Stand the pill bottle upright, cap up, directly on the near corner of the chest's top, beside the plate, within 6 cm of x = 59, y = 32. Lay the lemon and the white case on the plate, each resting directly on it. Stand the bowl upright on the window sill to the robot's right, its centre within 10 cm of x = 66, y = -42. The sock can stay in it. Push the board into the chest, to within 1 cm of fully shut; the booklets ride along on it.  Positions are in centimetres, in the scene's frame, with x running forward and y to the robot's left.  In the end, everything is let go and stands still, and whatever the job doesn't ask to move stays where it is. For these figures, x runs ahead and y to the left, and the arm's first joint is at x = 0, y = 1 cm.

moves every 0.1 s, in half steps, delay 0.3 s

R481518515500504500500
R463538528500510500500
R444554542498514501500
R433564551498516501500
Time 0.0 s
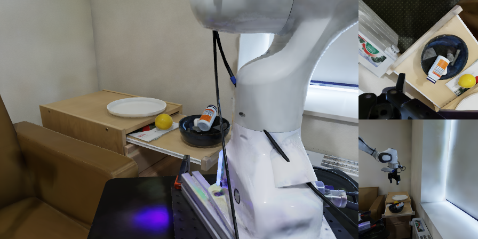C520 R551504448488599512402491480084e538411325

R431568555497518500500
R432568556497518500500
R432566556498518501500
R432566556498518501500
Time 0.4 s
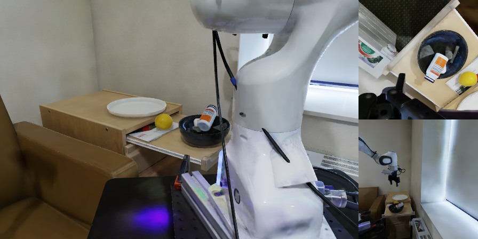C520 R545509451488599512402490485084e537410329

R434564555498520501500
R434564558498520501500
R433564561498520501500
R434562562498518501500
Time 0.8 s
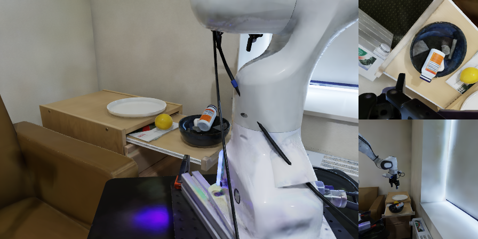C520 R534520459489599512401490493084e536406343

R433562564498518501500
R433564564498518501500
R431564565498520501500
R431566565498520501500
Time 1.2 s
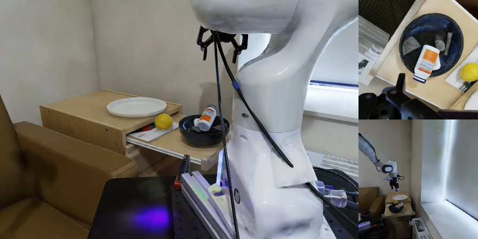C520 R525530465490599512401490502084e533405355

R430566566498520501500
R430566566498520501500
R430566566500518503500
R430568566500518503500
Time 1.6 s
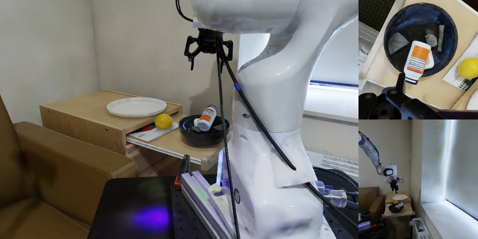C520 R516539471491599512401490510084e530407368

R431568565500518503500
R431570565500518503500
R431570565500518503500
R431570565498518501500
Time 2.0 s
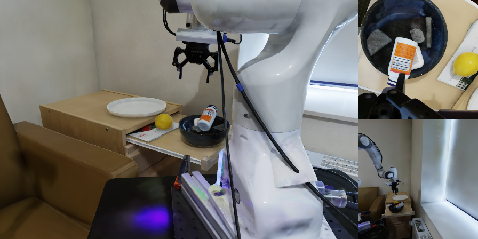C520 R507548478492599512402490517084e525410382

R430572563498520501500
R431572565501520502500
R436570561501518502500
R453554551501514502500
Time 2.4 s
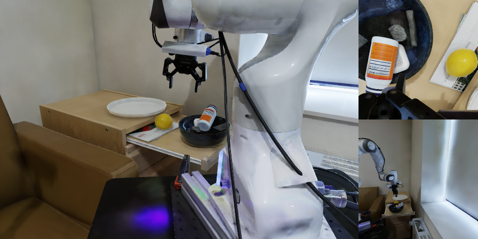C520 R498557485493599512404490525084e520416393

R462546546500514500500
R469538541502514499500
R472532539503512500500
R474530535503510500500
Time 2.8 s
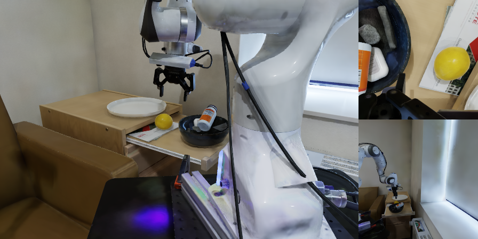C520 R489567491493599511406490531084e515423403

R479526531502510499500
R482522529502510499500
R484518525502508499500
R485516524503508500500
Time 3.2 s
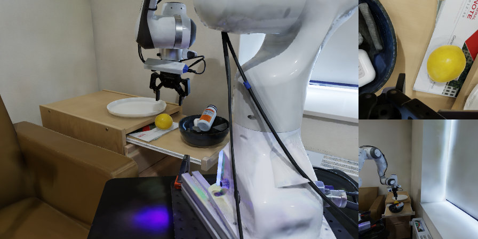C520 R485572494493599512407490535084e512427407

R487516522503508500500
R487514522503508500500
R489510518500506500500
R492506516
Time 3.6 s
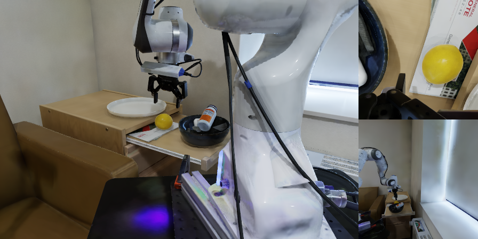C520 R484574496494599512408490537084e510430409

R495504514
R496502511
R497500510
R498500507
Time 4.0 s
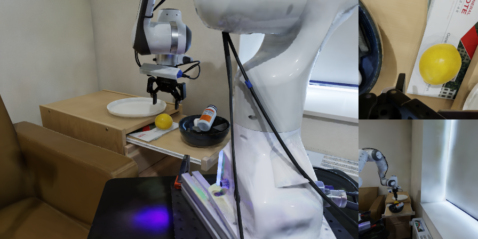C520 R482576497494599512408490539084e509431410

R498500504
hold
hold
hold
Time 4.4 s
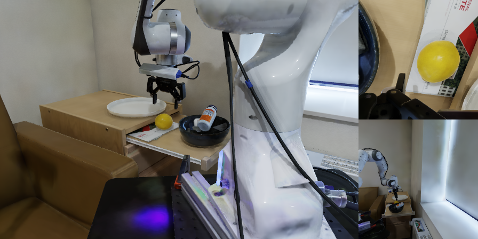C520 R482576498494599512409489540084e509432411

hold
hold
R497528502502498499500
R495550506502494499500
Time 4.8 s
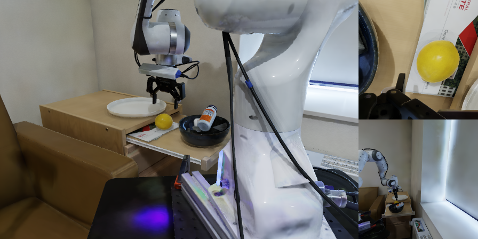C520 R482576499494599512409490540084e508432411

R493564510502494499500
R492554513503494500500
R492548516504494502500
R490540517504494502500
R489534516505492504500
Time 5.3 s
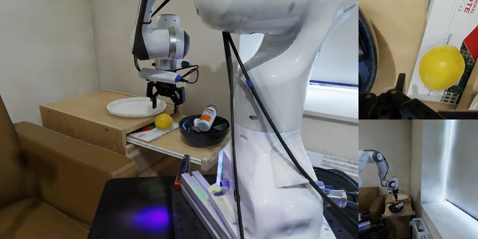C520 R482581498495599510409491540084e507435413

R488530514505492504500
R488526511505492504500
R490524510505494504500
R491522512505494504500
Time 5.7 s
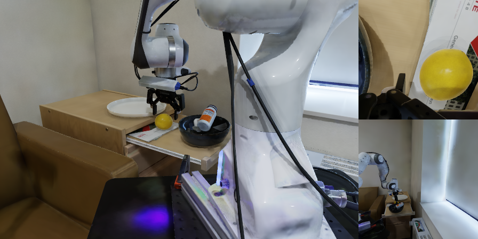C520 R482587499496599510409492540084e506440416

R491520512505494504500
R490518510505494504500
R492514509504494505500
R492508509502494503500
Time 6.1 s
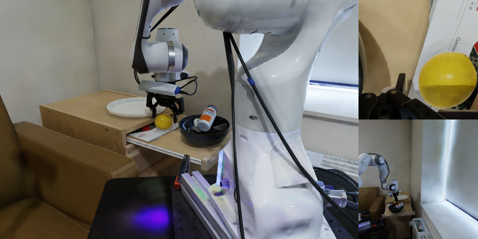C520 R481591500496599511408492539084e505442418

R493504508504494505500
R492500506504494505500
R494500505502494503500
R494500505502494503500
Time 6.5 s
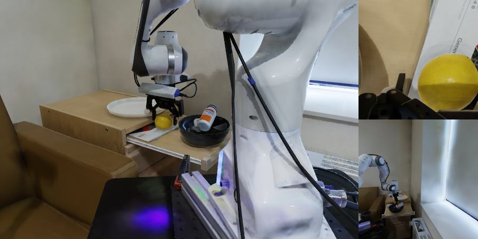C520 R481593500496599511408492539084e504444419

R495500504502496503500
hold
hold
hold
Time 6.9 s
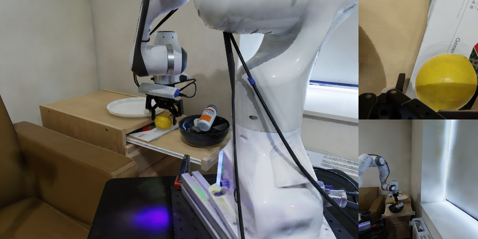C520 R480593501495599511408491537084e505444419

hold
hold
R499498498500500500460
R500498497500500500460
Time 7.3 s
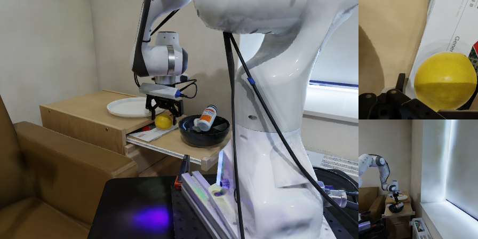C520 R480593501494599512407490536084e505445420

R502498499500500500460
R502500499500500500460
R502500499500500500460
R502500499500500500460
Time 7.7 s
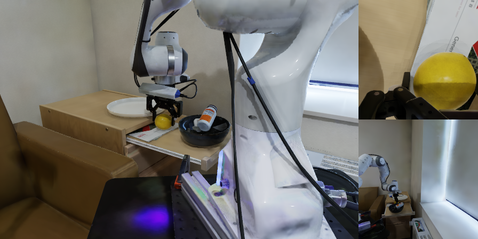C520 R480593501494599512407490536069e505445420

R502500499500500500460
R502500499500500500460
hold
hold
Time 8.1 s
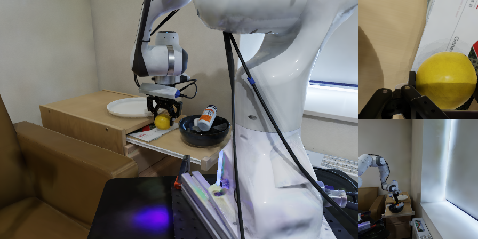C520 R480593501494599512407490536062e506444419

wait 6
R494452502
R489406506
R461376525
R438360537
R421386545
R413422551
R416458554498504494490
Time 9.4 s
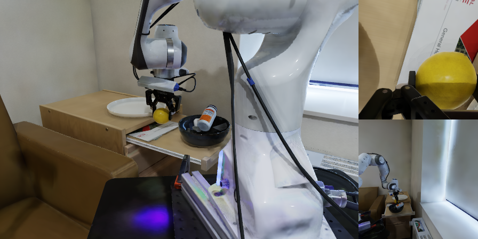C520 R478585504492599513407488536062e506441417

R441484545500504493490
R443496554500504493490
R439502562500504493490
R428500570498504491490
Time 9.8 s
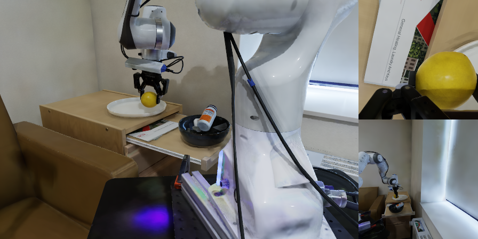C520 R465572509490599512407486535062e504438414

R439498562501504492490
R433500564501504492490
R431506565501504492490
R428506567500504490490
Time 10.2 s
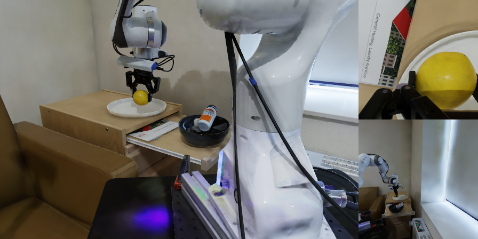C520 R456572515490599512407486535062e500444417

R438506560503504490490
R450520553503504490490
R461530542503504490490
R471534537503504490490
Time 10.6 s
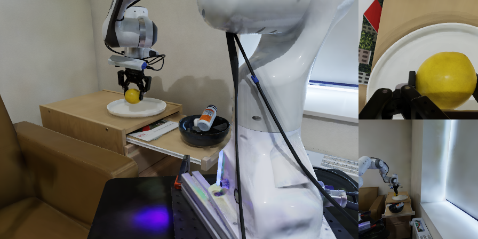C520 R447573522489599511407486535062e497452420

R474530532503504490490
R477522530503504490490
R478514524503504490490
R481510522503504490490
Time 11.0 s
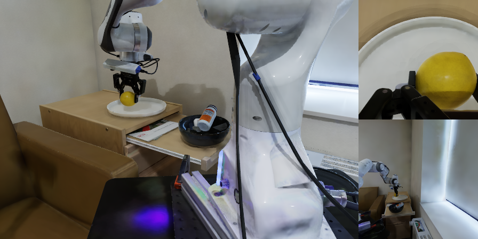C520 R442577526489599511407486535062e494461422

R482508519502502489490
R483508518502502489490
R483506518503504490490
R486502515504504489490
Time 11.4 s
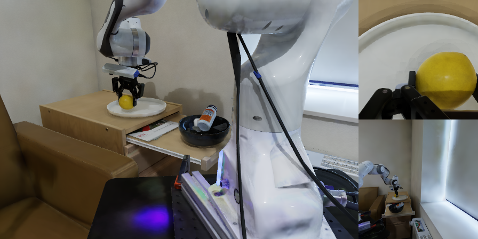C520 R440581528489599511408486535062e493466424

R490498513504504489490
R493494510503504490490
R493494508503504490490
R495494506503504490490
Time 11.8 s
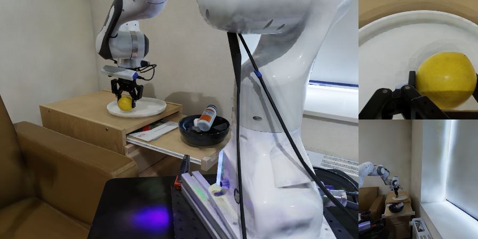C520 R438583529489599511407486535062e493470425

R495494506503502490490
R495496504501502494490
R498496504
R502498503
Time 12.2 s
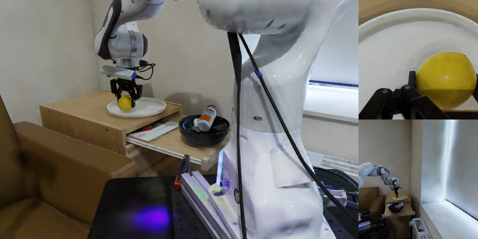C520 R438583530492599512407488536062e492471424

R505500504
R503500500
R502500499
hold
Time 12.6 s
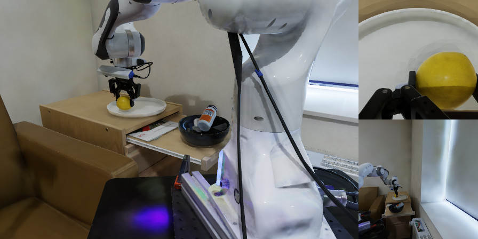C520 R437582531494599512407490536062e490472424

hold
R500500497500500500523
R500500497500500500523
R500500497500500500523
R500500497500500500517
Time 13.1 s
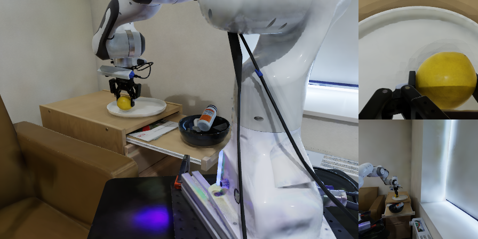C520 R438582531494599512407490537062e491473424

R500500497500500500508
hold
hold
hold
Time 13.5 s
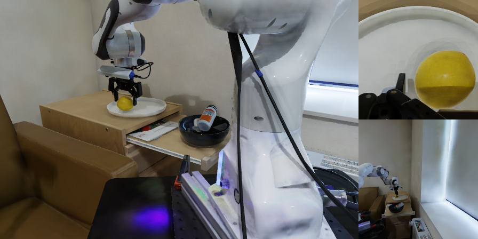C520 R438582531494599512407490536084e491473424

hold
hold
hold
hold
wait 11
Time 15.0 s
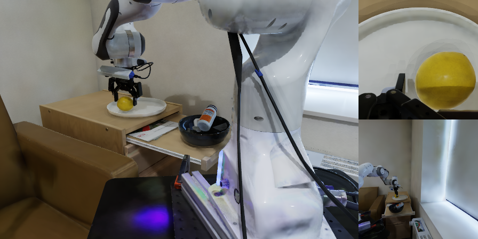C520 R438582530494599512407490537084e491472424

hold
R510454493498500501500
R519410485497500502500
R541398474490500503500
R563406460482500503500
R577426446478498504500
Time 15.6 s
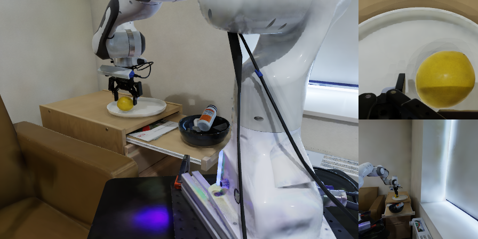C520 R438581530494599513408490537084e491470424

R562458453481496505500
R564480449481496505500
R567492446479496506500
R576496442479496506500
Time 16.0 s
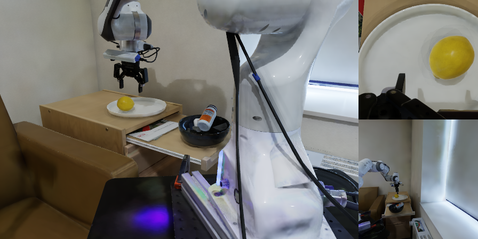C520 R446567528494599508408491539084e495458422

R561494454483498508500
R563490454483498508492
R567486452482498509492
R577486449482498509493
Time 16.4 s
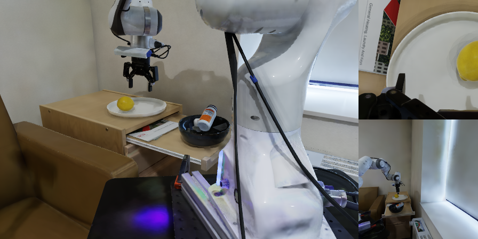C520 R457566523493600501408493540084e501450421

R560486460484498509500
R563486460484498509500
R565486456483498510500
R572486453482498509500
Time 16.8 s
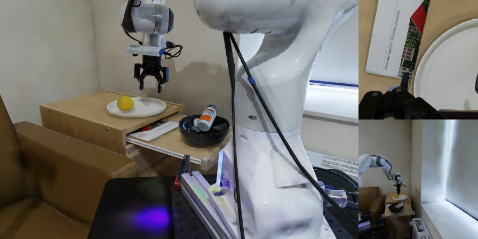C520 R468565517492599494409495541076e506445420

R558488464484498509500
R561486464484498509500
R564486462486498511500
R571486458484500509500
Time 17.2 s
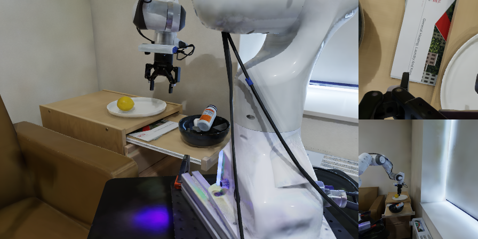C520 R479564512490599487409496541076e511441419

R556486468487500510500
R560486467487500510500
R563486464487500510500
R574486462486500511500
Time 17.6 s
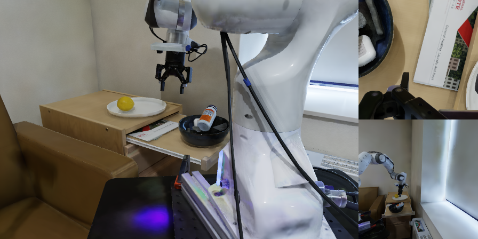C520 R489564506489598481409498542076e515438418

R558488471489500508500
R564488472487500510500
R566490468487500510500
R572492466486500511500
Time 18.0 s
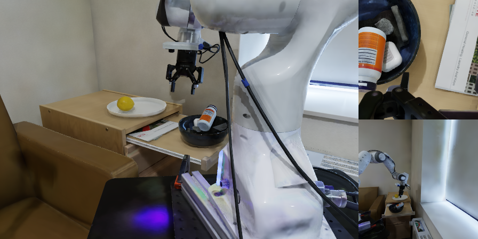C520 R500563501487596475409499542076e520435417

R561492474487500510500
R554494479490500510500
R542494483490500510500
R536496485492500509500
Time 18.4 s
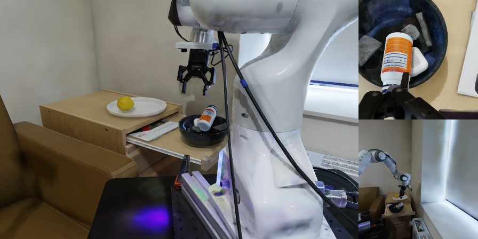C520 R510563495486594469409501542076e524434417

R532496489492500509500
R527496492493500508500
R522496496493500508500
R519496498496500508500
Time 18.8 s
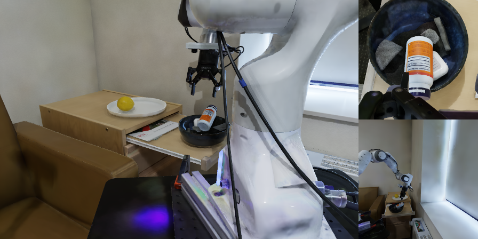C520 R518564491485592464410501543076e527434417

R518496501496500508500
R518498501496500508500
R518498501495500506500
R514498505496500508500
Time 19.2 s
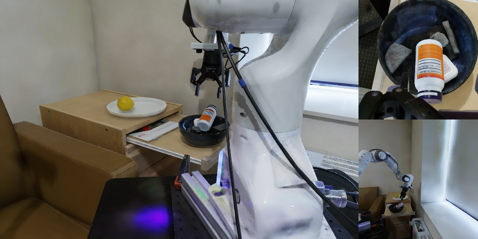C520 R521564489484591462410502543076e528434417

R509498508498500507500
R506500511498500507500
R503500510499500506500
R501500512499500506500
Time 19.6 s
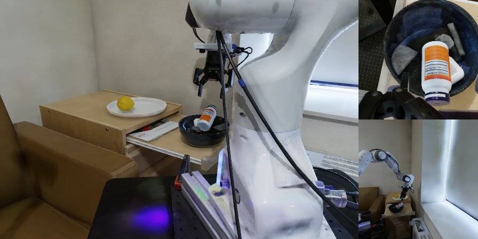C520 R524563488483590460410502543076e529434417

R501500512499500506500
R501500512
R500500513
R498502514
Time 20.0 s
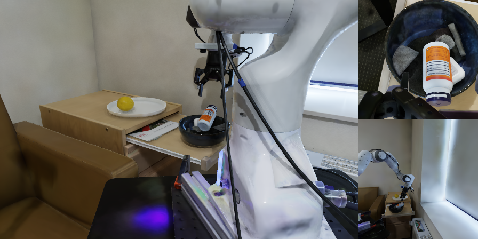C520 R524563488483590460410502543076e529434417

R497504510
R496506505
R497504502
hold
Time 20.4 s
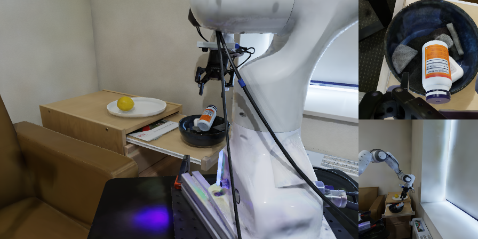C520 R524563489480589460410500543076e529434417

hold
R502498499
R503498498
hold
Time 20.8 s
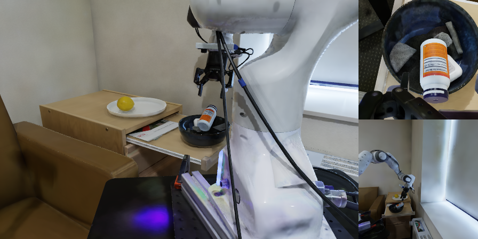C520 R524564489481589459409500542076e529436418

hold
hold
hold
hold
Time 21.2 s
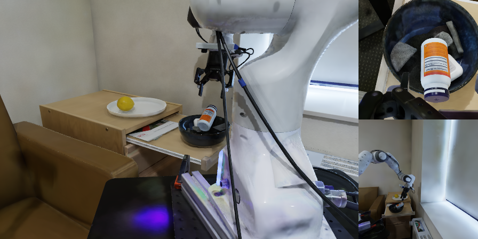C520 R524564489481589460410500543076e529436418

R495528494
R493552490
R492570489498500501500
R494562495
R492560499
R492552503
R489546506
R490540507
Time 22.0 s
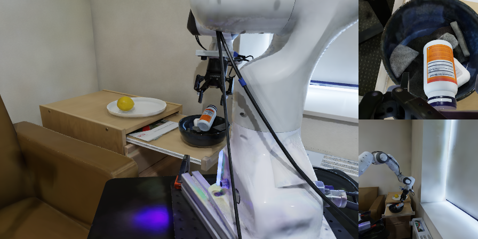C520 R524571487481588457410501543076e528439420

R490536507
R490532507
R492532506
R492530506
